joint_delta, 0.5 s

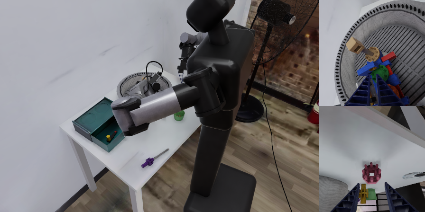R joints -25 -65 34 -63 -112 83 -35, 242 -342 49, -18 56 -81, -95 -30 0, 45. L joints -64 53 -82 -116 15 30 75, 384 -52 153, 41 -71 -58, -84 -4 -54, 13. Camera -151 858 1044, 31 -65 -70, -90 -44 1

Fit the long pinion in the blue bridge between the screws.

R582369499135642319668499 L500500500500500500500499
